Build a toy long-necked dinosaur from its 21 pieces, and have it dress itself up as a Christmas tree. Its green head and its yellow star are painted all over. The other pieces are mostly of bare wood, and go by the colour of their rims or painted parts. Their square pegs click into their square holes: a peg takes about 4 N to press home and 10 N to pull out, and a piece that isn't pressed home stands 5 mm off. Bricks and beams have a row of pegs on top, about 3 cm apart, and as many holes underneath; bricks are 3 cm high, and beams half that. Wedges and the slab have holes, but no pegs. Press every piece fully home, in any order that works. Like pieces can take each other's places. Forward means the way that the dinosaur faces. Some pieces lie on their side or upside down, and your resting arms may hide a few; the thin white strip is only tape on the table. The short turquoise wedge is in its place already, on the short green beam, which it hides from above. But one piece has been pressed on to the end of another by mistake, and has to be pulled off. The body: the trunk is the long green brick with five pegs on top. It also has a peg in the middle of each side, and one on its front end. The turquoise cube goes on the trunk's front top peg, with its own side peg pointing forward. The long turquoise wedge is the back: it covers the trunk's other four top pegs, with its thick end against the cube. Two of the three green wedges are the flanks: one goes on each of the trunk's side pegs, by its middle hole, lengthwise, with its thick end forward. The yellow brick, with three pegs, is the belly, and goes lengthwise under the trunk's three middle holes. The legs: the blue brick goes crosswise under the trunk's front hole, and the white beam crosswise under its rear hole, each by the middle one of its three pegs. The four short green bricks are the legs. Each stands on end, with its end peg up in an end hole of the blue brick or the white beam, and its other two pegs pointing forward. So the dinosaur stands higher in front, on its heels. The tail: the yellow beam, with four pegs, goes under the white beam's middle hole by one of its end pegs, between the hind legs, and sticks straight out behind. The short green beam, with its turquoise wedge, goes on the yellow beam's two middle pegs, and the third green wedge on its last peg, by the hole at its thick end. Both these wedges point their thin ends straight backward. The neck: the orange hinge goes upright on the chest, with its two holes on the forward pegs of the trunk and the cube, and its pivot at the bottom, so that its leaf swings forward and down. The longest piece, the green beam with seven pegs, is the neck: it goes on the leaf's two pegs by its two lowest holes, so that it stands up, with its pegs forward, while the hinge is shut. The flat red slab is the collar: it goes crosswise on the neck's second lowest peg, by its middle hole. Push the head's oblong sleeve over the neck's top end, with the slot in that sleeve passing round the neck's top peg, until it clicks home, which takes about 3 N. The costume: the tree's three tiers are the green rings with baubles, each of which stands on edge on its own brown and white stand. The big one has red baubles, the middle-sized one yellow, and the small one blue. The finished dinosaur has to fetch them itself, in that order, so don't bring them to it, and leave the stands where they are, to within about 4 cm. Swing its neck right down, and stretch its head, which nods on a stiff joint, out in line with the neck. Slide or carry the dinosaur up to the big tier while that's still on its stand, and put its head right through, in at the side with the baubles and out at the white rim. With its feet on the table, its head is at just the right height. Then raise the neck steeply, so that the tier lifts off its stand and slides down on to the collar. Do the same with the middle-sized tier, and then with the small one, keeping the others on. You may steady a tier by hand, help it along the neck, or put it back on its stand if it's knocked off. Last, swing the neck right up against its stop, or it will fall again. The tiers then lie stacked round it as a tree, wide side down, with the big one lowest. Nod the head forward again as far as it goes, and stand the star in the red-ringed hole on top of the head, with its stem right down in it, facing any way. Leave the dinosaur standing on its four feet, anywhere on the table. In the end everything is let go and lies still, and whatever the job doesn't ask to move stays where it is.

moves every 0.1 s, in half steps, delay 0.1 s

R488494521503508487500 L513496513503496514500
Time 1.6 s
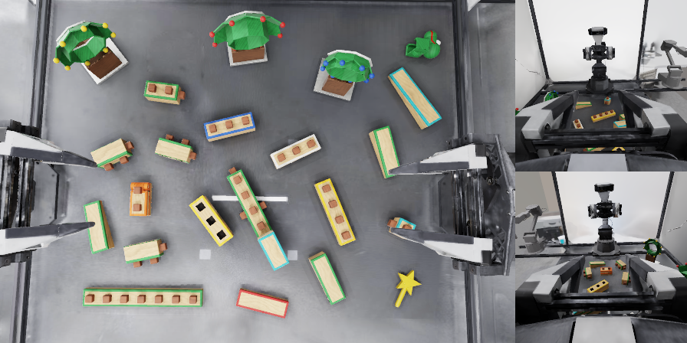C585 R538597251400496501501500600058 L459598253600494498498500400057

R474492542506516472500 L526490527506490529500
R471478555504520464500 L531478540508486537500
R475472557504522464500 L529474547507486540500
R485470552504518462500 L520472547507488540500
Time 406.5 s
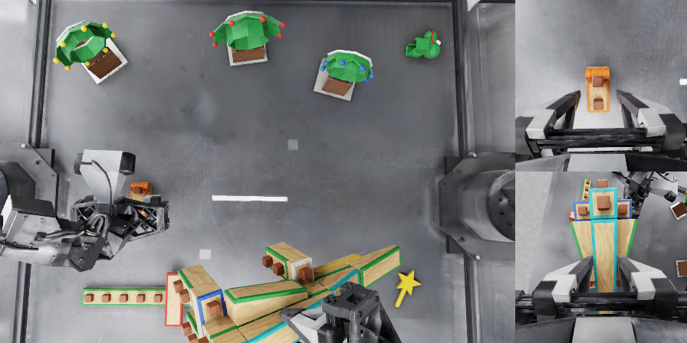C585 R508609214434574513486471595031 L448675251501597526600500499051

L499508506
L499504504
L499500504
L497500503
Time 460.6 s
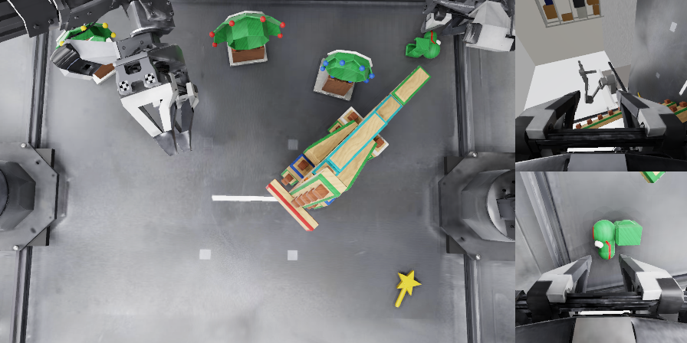C585 R591676335485599493401486507039 L478619267526519405509597522052

R496516491
R496516491
R496510493
R497506497
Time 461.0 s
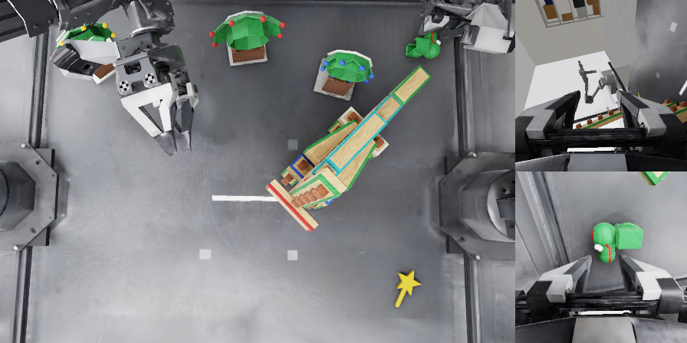C585 R591677334486599492401486507039 L478619267526519405509597522052

R500504498500498500462
R500502498500498500462
R500500500500500500476
R500500500500500500478
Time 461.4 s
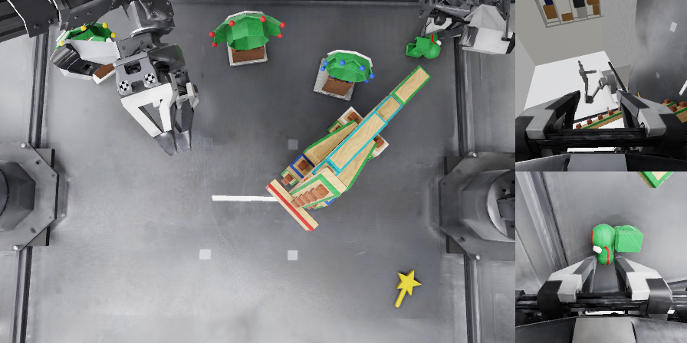C585 R591678334486599491401486507024 L478619267526519405509597522052

R500500500500500500478
R500500500500500500478
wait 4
R500472500 L528492506512490497500
R500444500 L555484510525482494500
R495420495 L575470514532478489500
R492408493506500499490 L579458514534476486500
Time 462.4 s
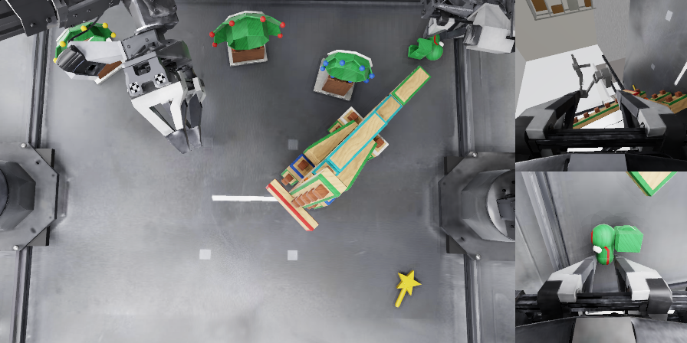C585 R591673332486598488401487507024 L486617269534528410508594533052

R493432495506500501490 L555466510524484489500
R488436482506500501490 L547464510520486487500
R487432470506500501490 L546460513518484488500
R486424456 L552452513519482486500
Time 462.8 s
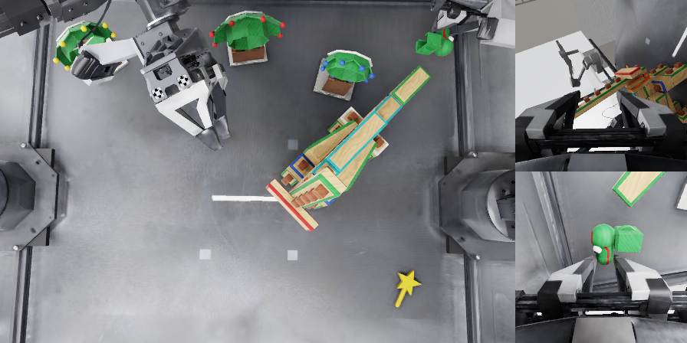C585 R589662328486599490401487506024 L494613271545537418509589545052

R490444465 L539462508514488489500
R490444445503496495490 L547448510517484484500
R484434419504490491490 L560428513520478481500
R485442421506480489490 L563412515522474477500
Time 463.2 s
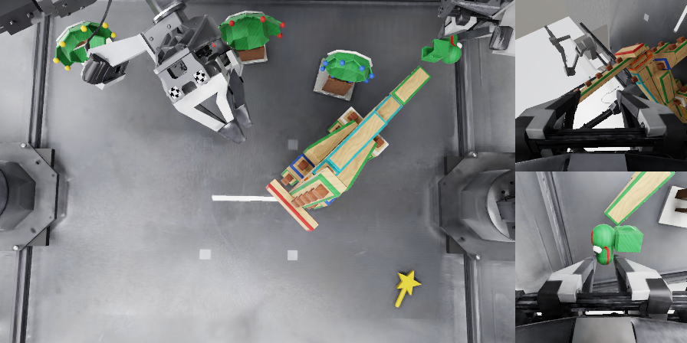C585 R587652318489599491401489503024 L503606273556540427510584554052

R488460437507474484490 L558410512519476475500
R495476456507476484490 L547418510516480478500
R496482470507478484490 L541416511514480479500
R497488478509476484490 L539410508513480477500
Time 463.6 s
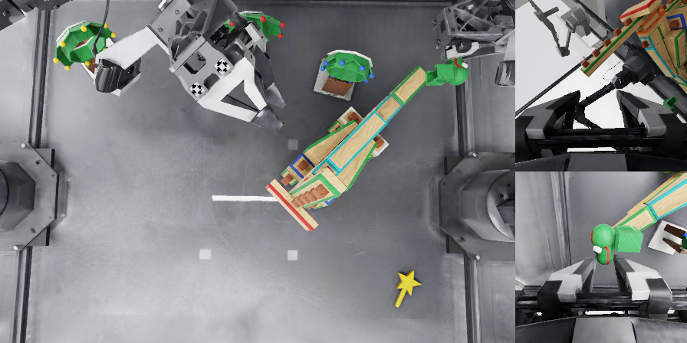C585 R585647309499600493401498486024 L511594275569539439511578562052

R498490482509476484490 L537408510511480475500
R497488484510472481490 L523434503508488482500
R495488487512468479490 L511458502506494489500
R492486490514466479490 L504474501503496493500
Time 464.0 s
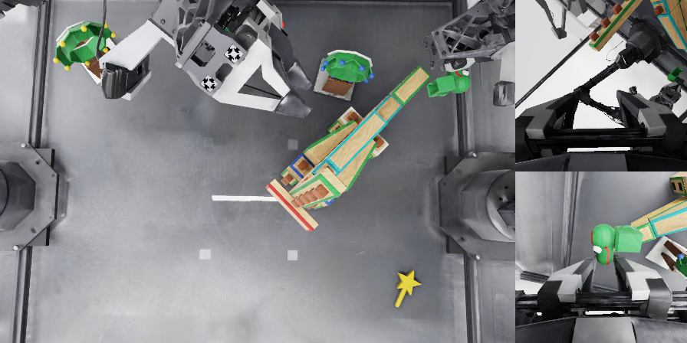C585 R584646306509600498404508472024 L515586276576536446512574566052

R490486492516464478490 L502476500503498495500
R489482494518464480490 L502478500
R489480496518464480490 L502480498
R487478499520464479490 L502484498
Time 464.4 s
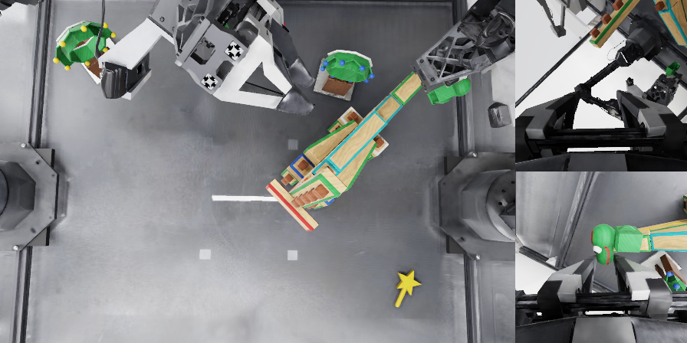C585 R582644304520597509415522452024 L515584276577535447512573567052

R485476499520464481490 L502490500
R484474500521464483490 L500494500
R482472500523464483490
R478470501523462483490
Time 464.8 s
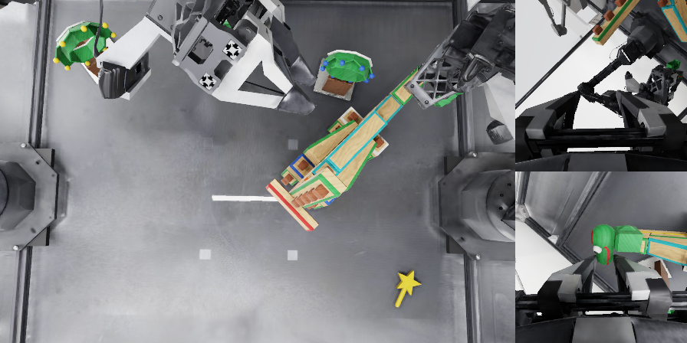C585 R579640304527592528433539437024 L516583276578535447513573567052

R476468501525462482490
R474464502526464486490
R471462500528464486490
R467462499528464488490
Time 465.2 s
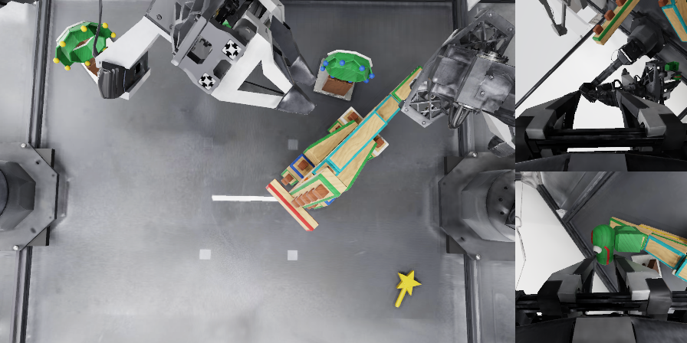C585 R574635303527584546453554430024 L516582276578535447513573567052

R465460497528464488490
R462456494528464490490
R459454492529464492490
R457452489531464493490
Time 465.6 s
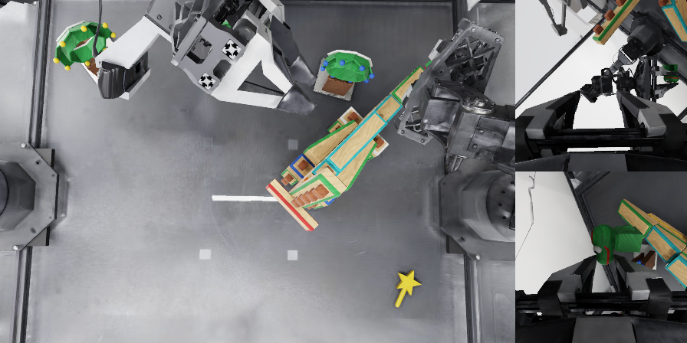C585 R568630302521576562470565430024 L516582276578535447513573567052

R454448487532464495490
R453448482532462495490
R453444480532464497490
R454444475533464499490
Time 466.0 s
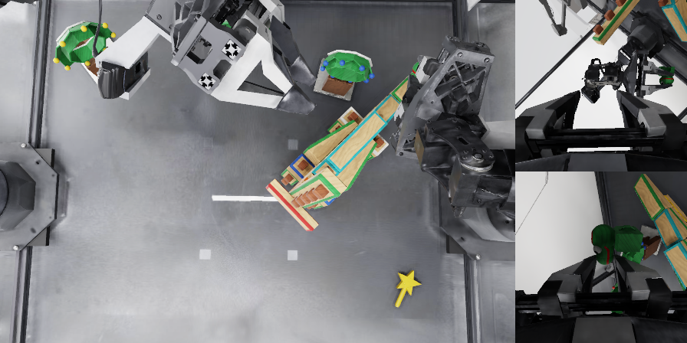C585 R560623299507564577488577437024 L516582276578535447513573567052

R452442469533464501490
R452440466531464503490
R451440462531464503490
R454438457532464505490
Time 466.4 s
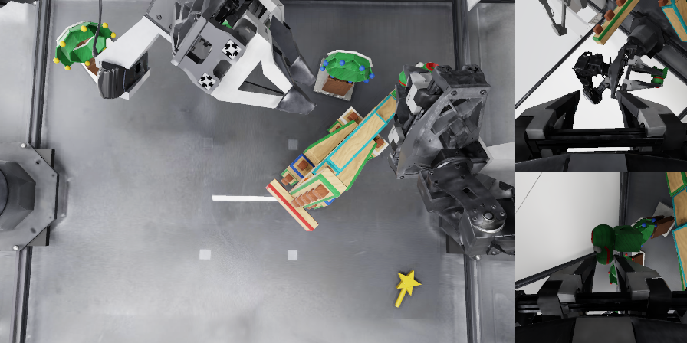C585 R550613292485548587501588452024 L516582276578535447513573567052

R457438452532466505490
R470452468524478505490
R472454465522478506490
R471448459524474509490
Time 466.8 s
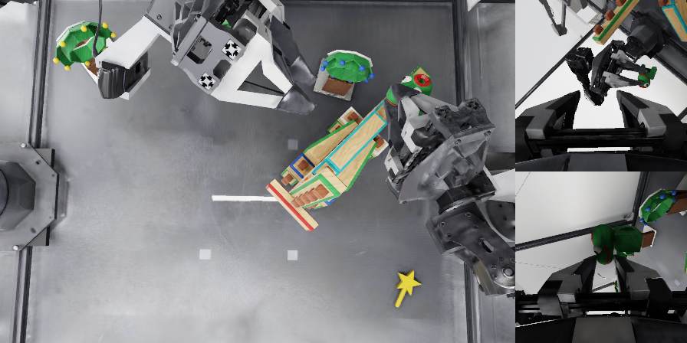C585 R544606286470536588505593463024 L516582276578535447513573567052

R475456462522478506490
R474452457522476507490
R473446453523476509490
R476450454521478510490
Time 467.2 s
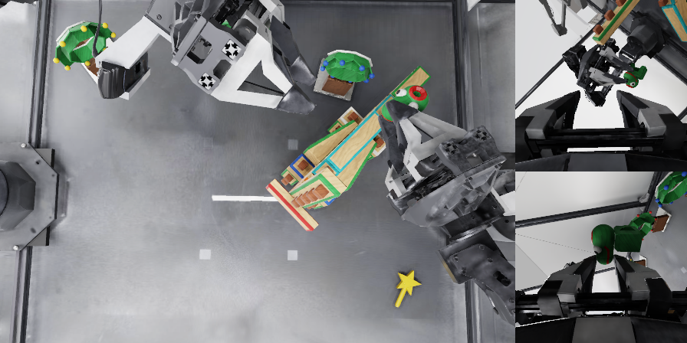C585 R539598277455524586505597476024 L516582276578535447513573567052

R473448451521478510490
R472442447521478512490
R469436443521478512490
R459434443517482511490
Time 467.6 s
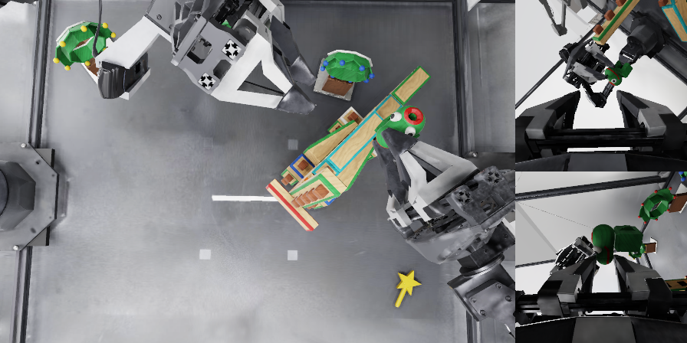C585 R535592270444514582503599485024 L516582276578535447513573567052

R449432446514486509490
R448434450512488508490
R459450464510492506490
R459466472507496505490
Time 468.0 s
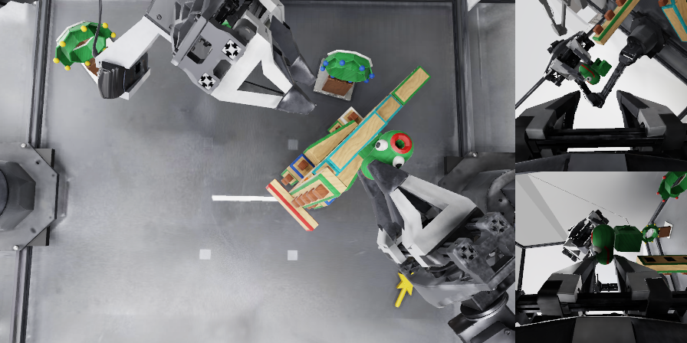C585 R528583261437507577500600491024 L516582276578535447513573567052

R454474475505498503490
R455478479
R462478484
R474490493
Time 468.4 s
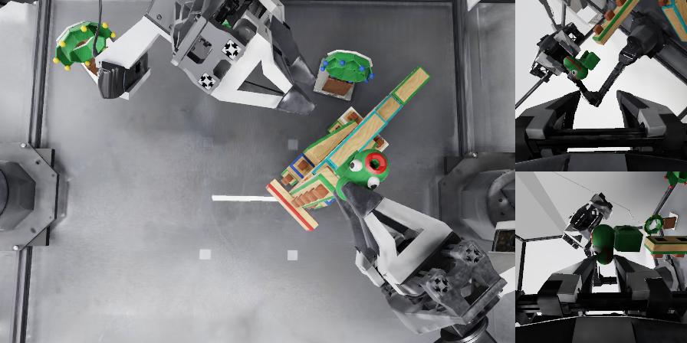C585 R521581256435506576499600491024 L516582276578535447513573567052

R485496499
R490500500
R492502502
R492506502
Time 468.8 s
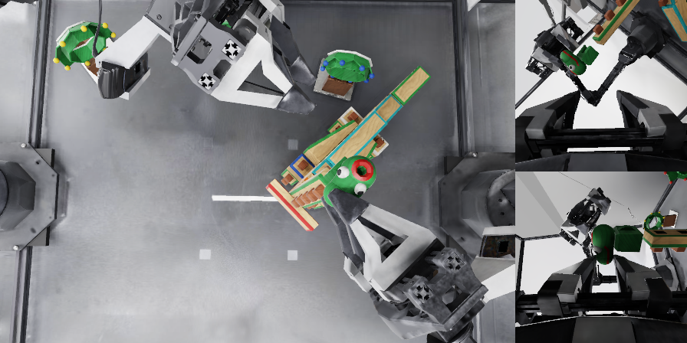C585 R520583255435506576499600491024 L516582276578535447513573567052

R492508502
R492506502506500501490
R495500503506500501490
R495494503
